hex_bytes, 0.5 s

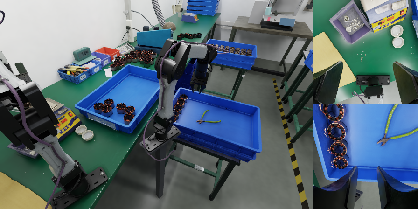R 231 535 743, 10 96 28, 93 1 -36, 33. L -496 350 438, -28 88 38, 78 -2 62, 87. Camera 815, 0 65 76, 100 0 0

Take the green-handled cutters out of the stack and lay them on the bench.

7F198EA9A7C67D59059D7800800800800800800000
